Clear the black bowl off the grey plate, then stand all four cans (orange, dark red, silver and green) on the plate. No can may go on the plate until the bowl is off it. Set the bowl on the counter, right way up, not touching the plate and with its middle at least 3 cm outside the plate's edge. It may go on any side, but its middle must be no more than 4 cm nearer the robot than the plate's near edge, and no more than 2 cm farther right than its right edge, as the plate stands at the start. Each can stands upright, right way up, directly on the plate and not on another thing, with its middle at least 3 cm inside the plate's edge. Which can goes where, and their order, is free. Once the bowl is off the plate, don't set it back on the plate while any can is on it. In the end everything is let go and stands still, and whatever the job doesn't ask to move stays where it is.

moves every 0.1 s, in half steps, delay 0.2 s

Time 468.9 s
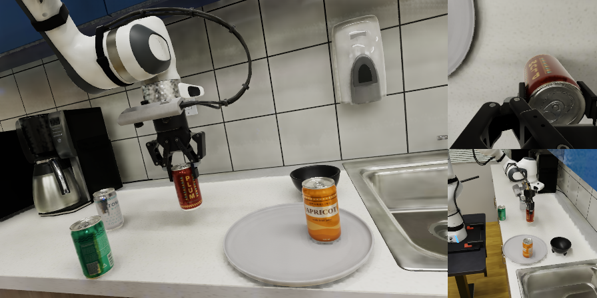C509 R469538395502600500403502524058e443410296

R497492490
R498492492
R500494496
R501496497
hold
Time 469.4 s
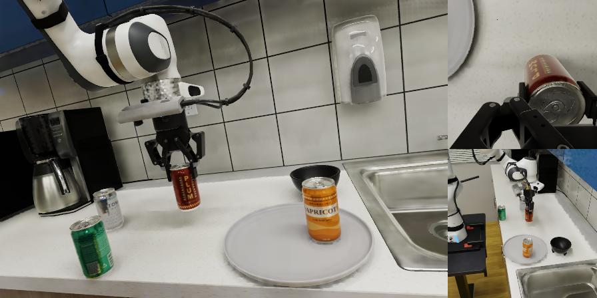C509 R468537394500600499403500522058e443410295

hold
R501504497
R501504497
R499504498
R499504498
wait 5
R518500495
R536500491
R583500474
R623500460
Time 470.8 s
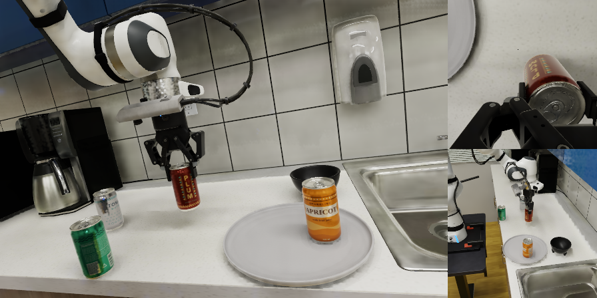C509 R469537393500600499403500523058e443410294

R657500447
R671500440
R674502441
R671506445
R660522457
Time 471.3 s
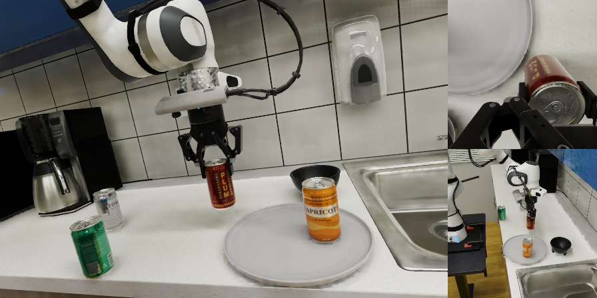C509 R496537382499600499403500524058e447410294

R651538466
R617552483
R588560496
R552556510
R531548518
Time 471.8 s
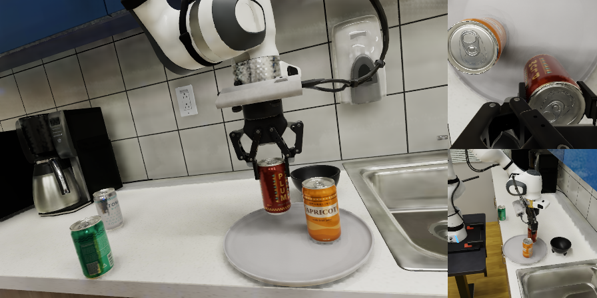C509 R520541372499600500403499524058e455411295

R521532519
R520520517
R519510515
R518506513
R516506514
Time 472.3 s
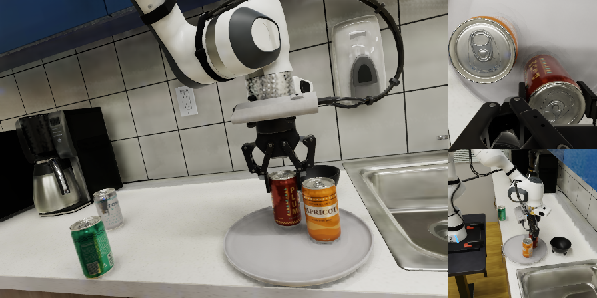C509 R521546372498600499403498524058e459413299

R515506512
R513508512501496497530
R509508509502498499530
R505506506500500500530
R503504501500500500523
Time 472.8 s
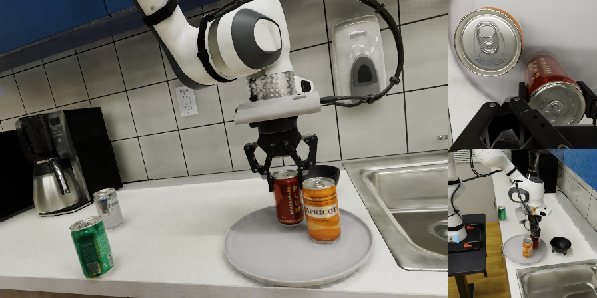C509 R523547374500600500403500522064e460414299

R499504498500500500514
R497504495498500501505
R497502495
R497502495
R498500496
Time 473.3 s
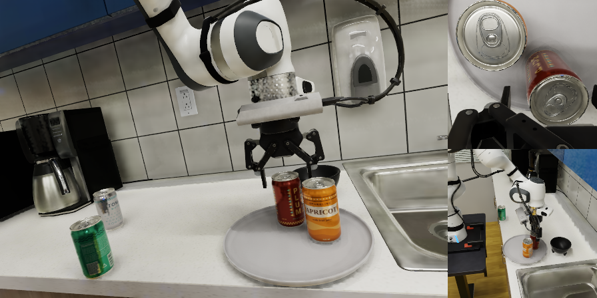C509 R524547375500600500402500522087e461414300

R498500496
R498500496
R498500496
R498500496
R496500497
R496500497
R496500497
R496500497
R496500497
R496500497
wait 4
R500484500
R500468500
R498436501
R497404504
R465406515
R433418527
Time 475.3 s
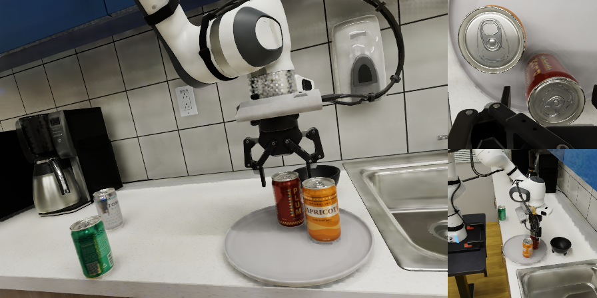C509 R524543374500600498402500522087e458413298

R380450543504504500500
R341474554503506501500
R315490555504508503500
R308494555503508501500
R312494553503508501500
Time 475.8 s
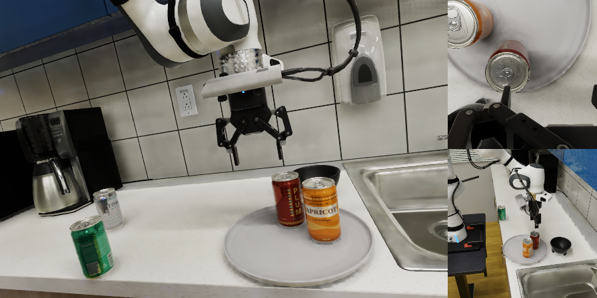C509 R505534382500600498402501522087e450410294

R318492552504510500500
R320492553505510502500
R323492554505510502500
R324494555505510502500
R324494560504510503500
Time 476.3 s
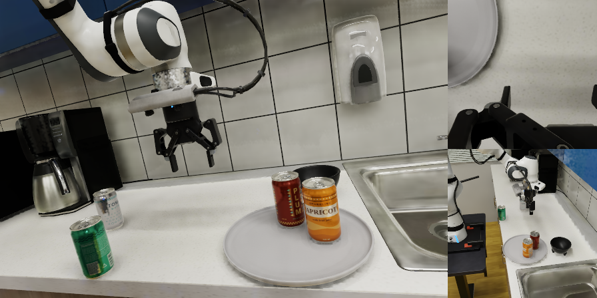C509 R469533393501600498403501524087e442410293

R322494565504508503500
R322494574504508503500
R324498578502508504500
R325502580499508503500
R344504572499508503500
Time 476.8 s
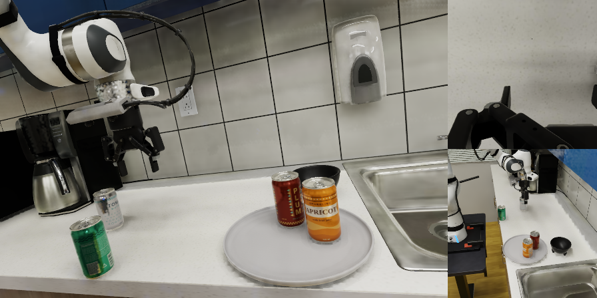C509 R435532401502600500404501527087e438410296

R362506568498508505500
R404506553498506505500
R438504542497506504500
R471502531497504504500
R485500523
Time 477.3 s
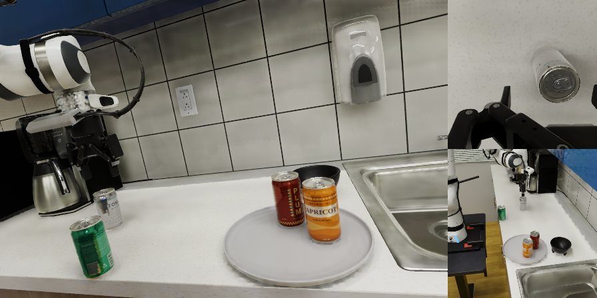C509 R412533410501600501404501529087e438413305

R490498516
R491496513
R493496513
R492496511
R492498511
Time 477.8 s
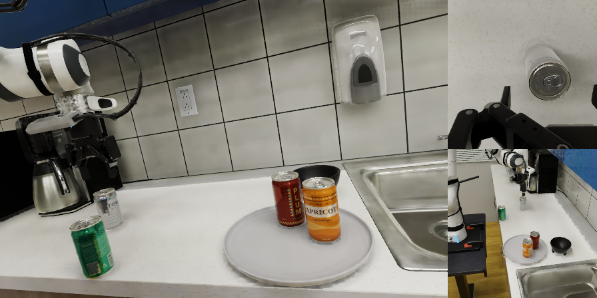C509 R411533411501600500404501530087e439414308

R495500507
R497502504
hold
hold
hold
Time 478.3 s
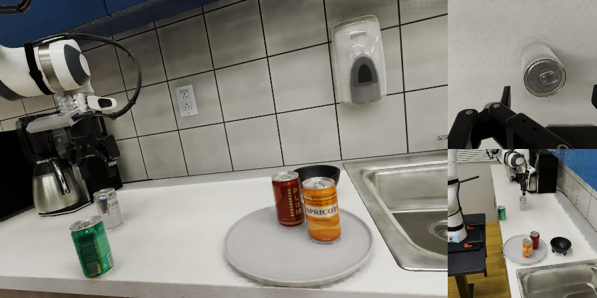C509 R409533413500600500405500530087e439414309

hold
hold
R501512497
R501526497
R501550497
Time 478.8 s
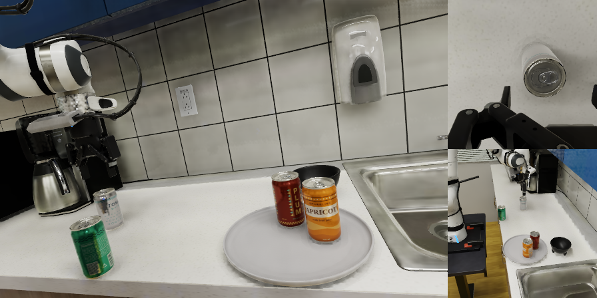C509 R410533413500600500405500530087e440415310

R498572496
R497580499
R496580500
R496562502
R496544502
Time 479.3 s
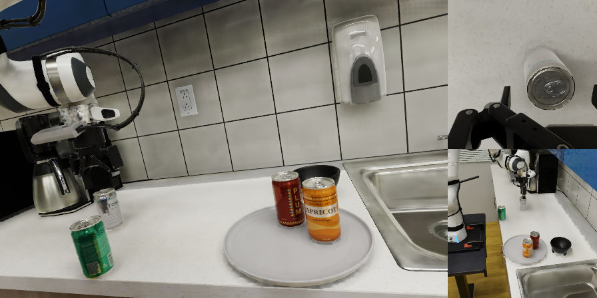C509 R410543412501600498405501530087e441417314

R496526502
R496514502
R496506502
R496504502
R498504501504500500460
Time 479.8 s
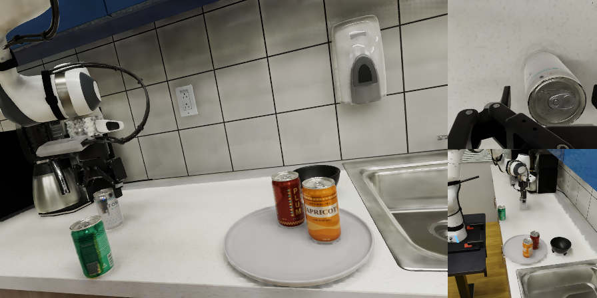C509 R410548412500600497405501530087e442419318

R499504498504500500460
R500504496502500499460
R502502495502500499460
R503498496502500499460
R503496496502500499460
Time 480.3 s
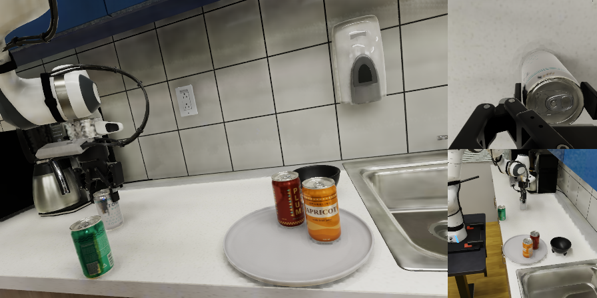C509 R409549413500600499405500530058e442419318

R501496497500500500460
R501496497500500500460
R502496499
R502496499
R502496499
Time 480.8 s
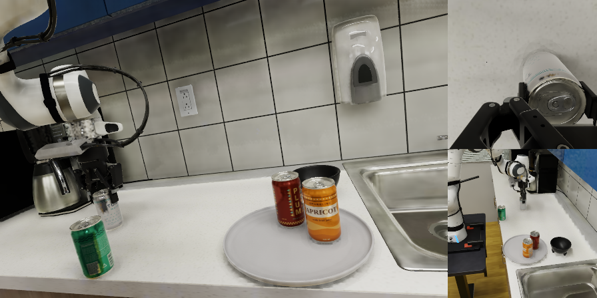C509 R410549412500600500405500530058e441418317

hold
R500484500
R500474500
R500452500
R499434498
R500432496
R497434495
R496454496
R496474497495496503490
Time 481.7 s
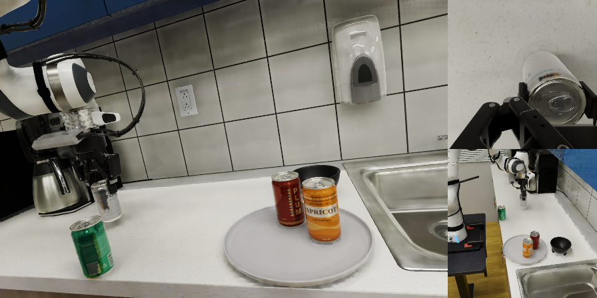C509 R410540413501600502405500532058e440416313

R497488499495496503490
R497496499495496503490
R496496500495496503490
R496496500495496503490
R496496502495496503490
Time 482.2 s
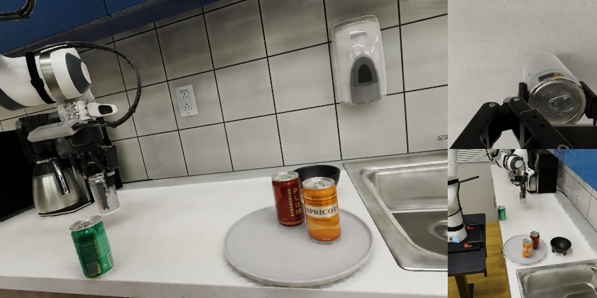C509 R410537412501600502405501532058e439415310

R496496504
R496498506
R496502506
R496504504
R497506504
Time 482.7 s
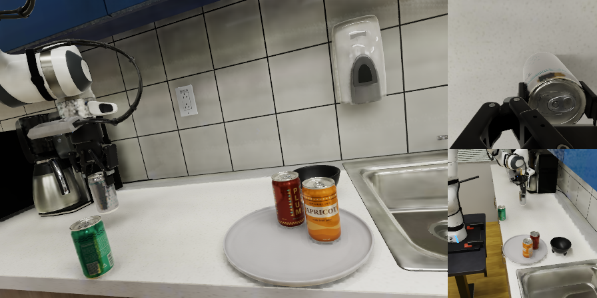C509 R410536412501600500405501531058e439415310

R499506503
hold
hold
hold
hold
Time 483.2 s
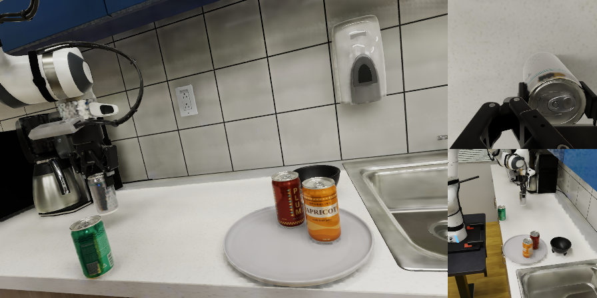C509 R410537412500600499405500531058e440415311

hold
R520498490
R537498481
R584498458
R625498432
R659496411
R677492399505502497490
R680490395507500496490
